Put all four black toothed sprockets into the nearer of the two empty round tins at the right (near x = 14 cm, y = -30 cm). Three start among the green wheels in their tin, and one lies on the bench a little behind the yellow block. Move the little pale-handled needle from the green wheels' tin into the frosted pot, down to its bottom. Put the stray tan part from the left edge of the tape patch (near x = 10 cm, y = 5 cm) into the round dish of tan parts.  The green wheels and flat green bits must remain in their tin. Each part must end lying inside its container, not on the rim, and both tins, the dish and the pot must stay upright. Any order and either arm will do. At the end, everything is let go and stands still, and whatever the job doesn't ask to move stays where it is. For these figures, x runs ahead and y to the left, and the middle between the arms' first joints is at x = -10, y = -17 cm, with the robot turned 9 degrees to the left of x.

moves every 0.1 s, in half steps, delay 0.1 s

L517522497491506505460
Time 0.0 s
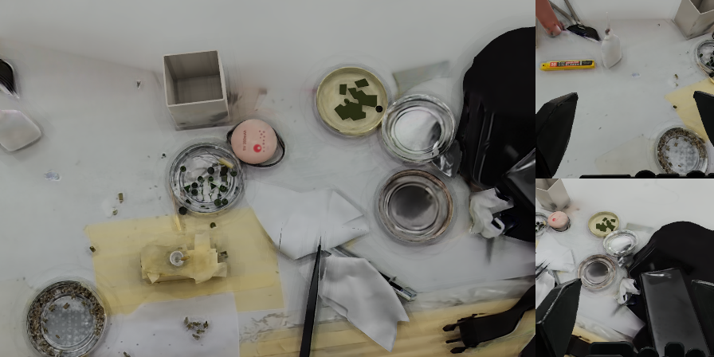C575 R568632279457557570586502550082e575630215 L430636277519561577597500476082e432625205

L532544493482514509460
L544562492476518512460
L548564492475522514463
L546562494477522514476
L546562494477524514491
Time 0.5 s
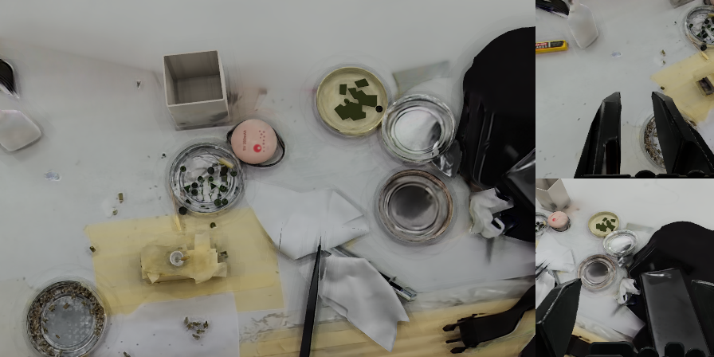C575 R568632279457557570586502550082e575630215 L438647275524572565594499466017e432624206

L546562494479524515500
L544564492478524512500
L529540495486516510500
L523538498488514508500
L518540499489514506500
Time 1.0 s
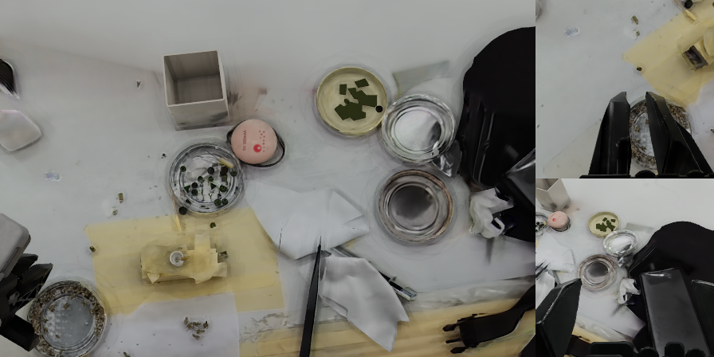C575 R568632279457557570586502550082e575630215 L447659273528582549588499452013e430623210

L518542501489516506500
L506528501493508505500
L505522507497504506500
L502518511
L504518513499502504500
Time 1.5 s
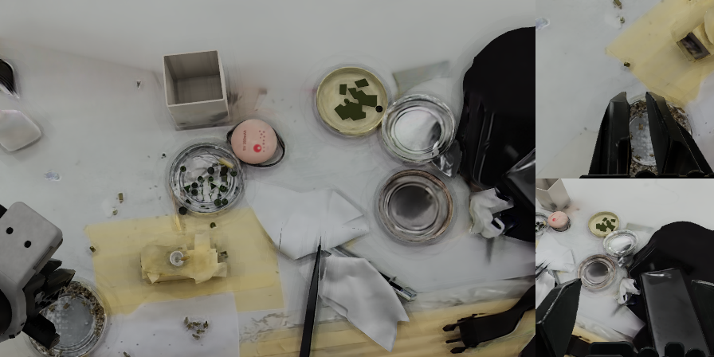C575 R568632279457557570586502550082e575630215 L450666273529586542584498446013e430624213

L504516511
L504514513
L502514511502502502500
L502514511
L502510513
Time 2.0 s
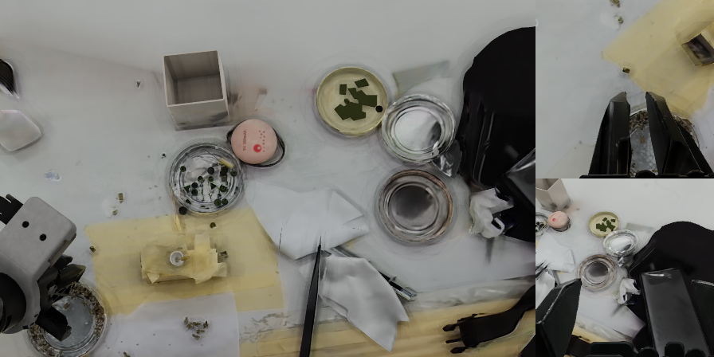C575 R568632279457557570586502550082e575630215 L451670275529587540584497445013e430626216

L502504511
L499500508
L499496506
L499496506
L499496506
L499496506
L499496506
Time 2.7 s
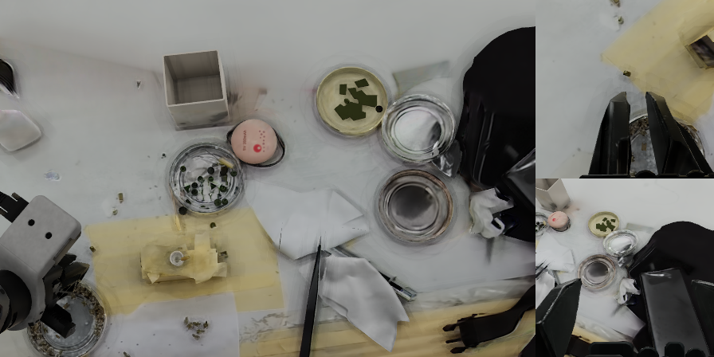C575 R568632279457557570586502550082e575630215 L452671275529587540583497445013e430626216

L499496504
hold
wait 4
L501508504500496500500
L503516509498490500500
L504520511498490500500
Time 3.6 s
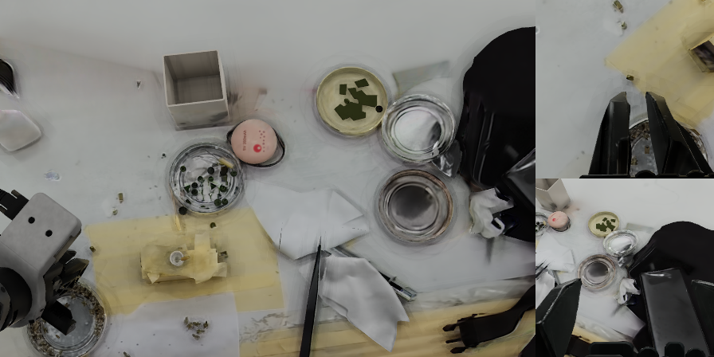C575 R568632279457557570586502550082e575630215 L452671277529586542584499445013e431627217

L499524506496490501500
L498518502496494501500
L498516502
L500516502
L501516504
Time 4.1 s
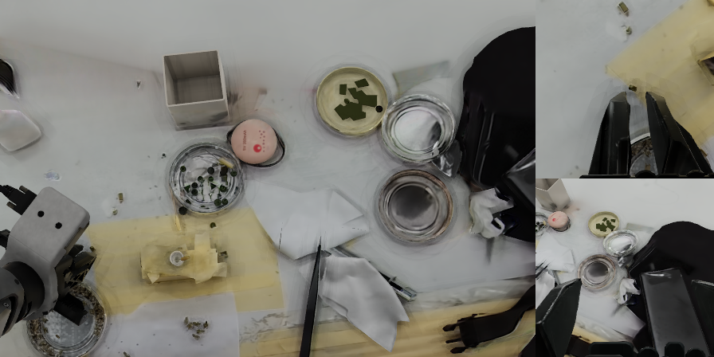C575 R568632279457557570586502550082e575630215 L453674278527587542586498449013e432630219

L501512504
L500512502
L500510502
L500508502
L500506502
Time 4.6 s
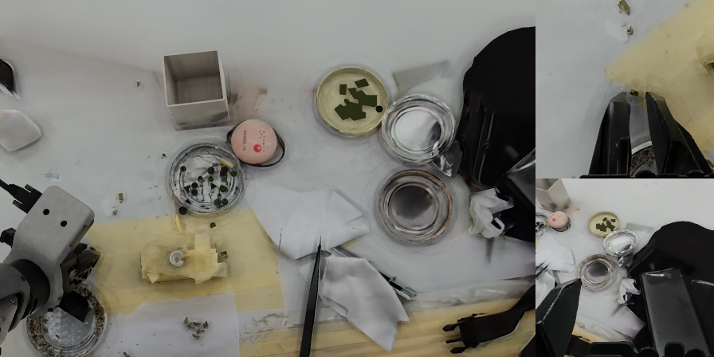C575 R568632279457557570586502550082e575630215 L453676279527587542586498449013e433631219

L500504500
hold
hold
L500504500500498500488
L500504500500498500488
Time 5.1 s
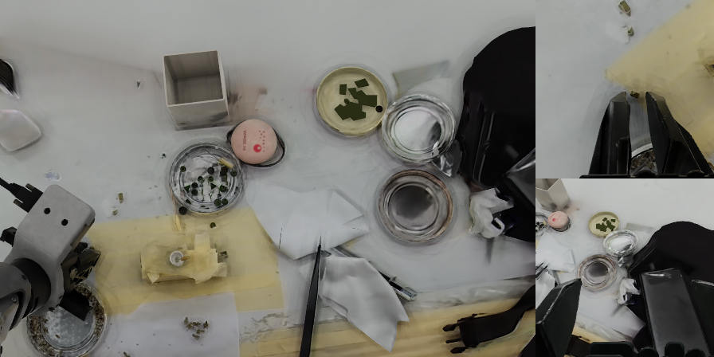C575 R568632279457557570586502550082e575630215 L453676279527587542586498449009e433631220

hold
L499502496
hold
hold
hold
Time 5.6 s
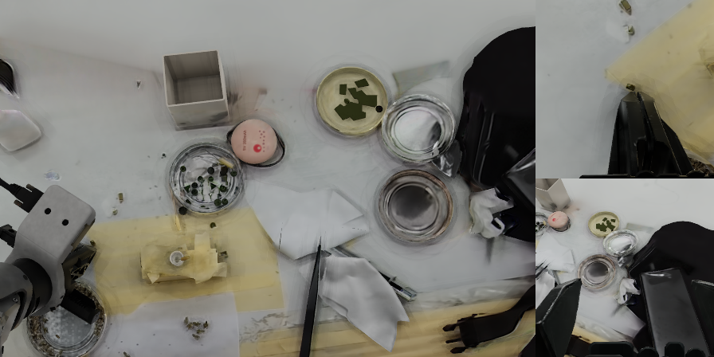C575 R568632279457557570586502550082e575630215 L453677279526587542587498450000e433631220

L500500500
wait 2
L500494500495510505514
L500490500488520510511
L500492500483528513508
L501498496479528513500
L497502493479528515500
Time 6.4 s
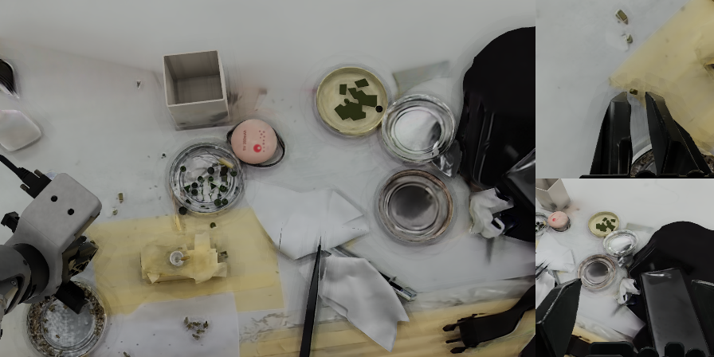C575 R568632279457557570586502550082e575630215 L453674281525590535580501440012e431627225

L495504495479528515500
L492506497479526515500
L494506501479526515500
L494512499486516512500
L492516497493508507500
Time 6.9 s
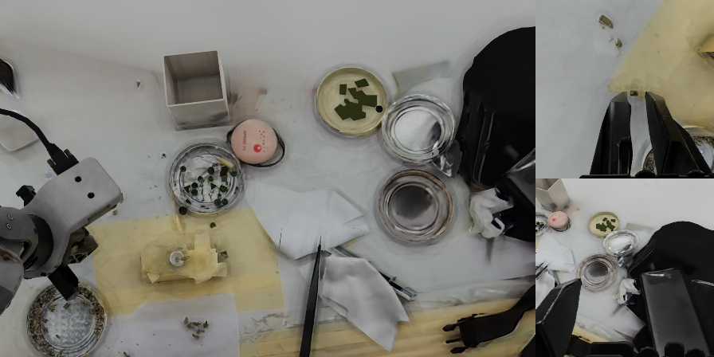C575 R568632279457557570586502550082e575630215 L454674282522596518565499424012e429622234

L494516497
L497512504
L497510504
L497508504
L497506504
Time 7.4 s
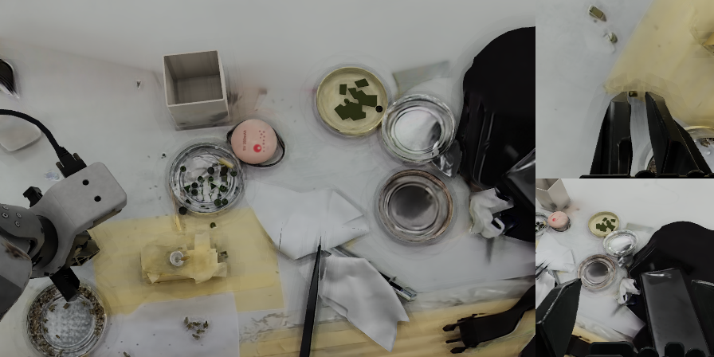C575 R568632279457557570586502550082e575630215 L454676281521596515563498422012e430622236

L497504504
L497502504
L497502504
L497502504
L495500503
hold
L498500502500498502489
L498500502500498502489
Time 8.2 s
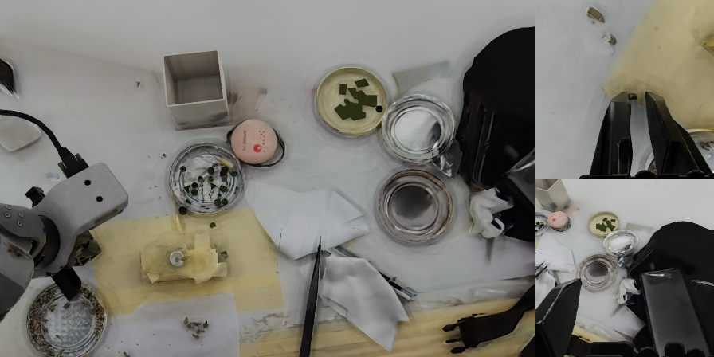C575 R568632279457557570586502550082e575630215 L454677281522596515563498422008e430622236

hold
hold
hold
hold
hold
hold
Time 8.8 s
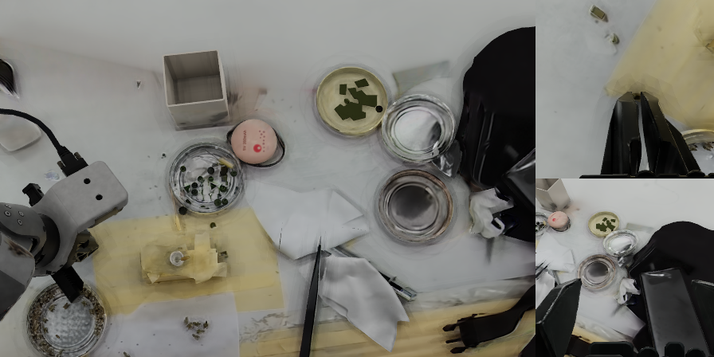C575 R568632279457557570586502550082e575630215 L453677281521597515564498423005e430622236

hold
L500474498497504504497
L499446496497510508497
L499438473494520511497
L499450449492524513497
L498474431489528514497
L499486427489530514497
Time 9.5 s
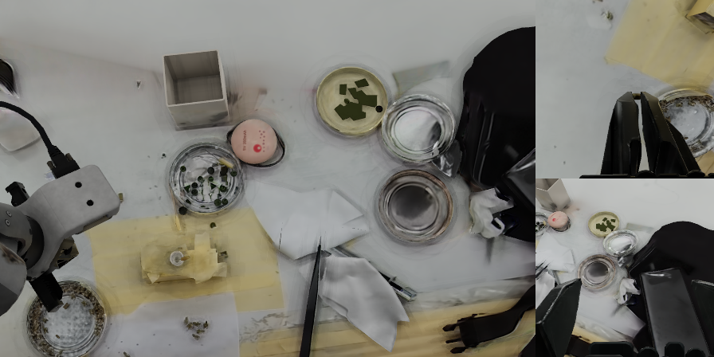C575 R568632279457557570586502550082e575630215 L450668277512599511557502418005e428615236

L503496450490520508497
L501506458493518507497
L499514459493518507497
L496516455492520509497
L501510472495514505497
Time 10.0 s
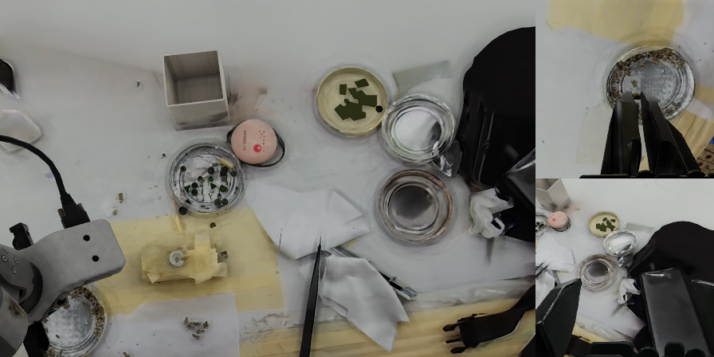C575 R568632279457557570586502550082e575630215 L449668265505600502545500411005e426610231

L503514482495510503497
L502518486498508502497
L502522486498506500497
L504520489498506500497
L503516492
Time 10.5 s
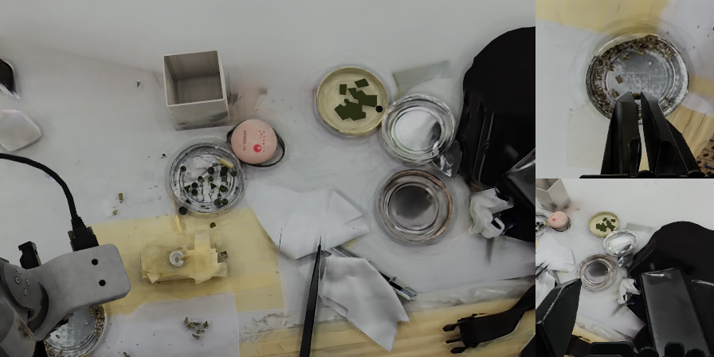C575 R568632279457557570586502550082e575630215 L448672262502600500540499408005e426611230

L501516492498504502497
L502518490
L502516490496504499497
L501510492
L501504494
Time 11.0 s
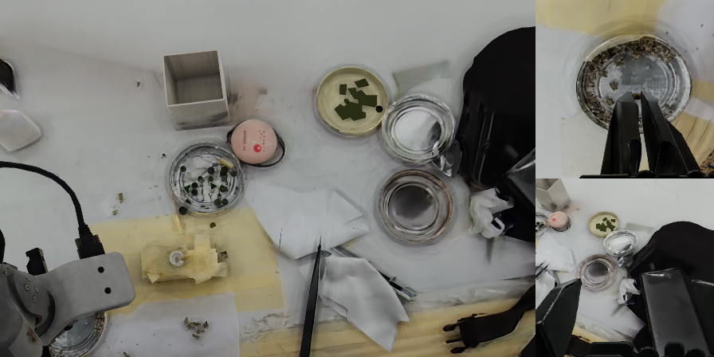C575 R568632279457557570586502550082e575630215 L448675261500600500538499408005e426613230

L503502494
L503502496
L503502496
L503502496
L503500496
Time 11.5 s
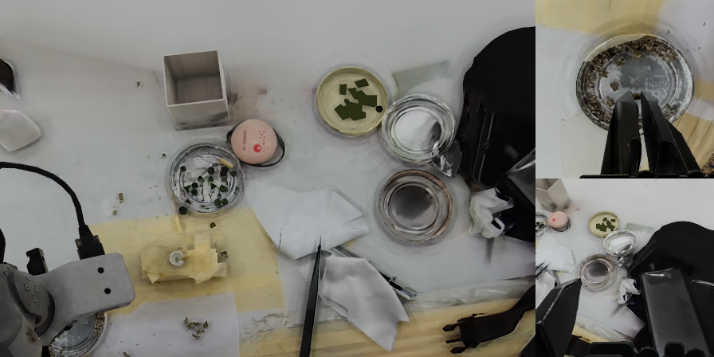C575 R568632279457557570586502550082e575630215 L448675261500600499538499407005e426613230

hold
hold
hold
hold
L500500498500500500514
L500500500500500500508
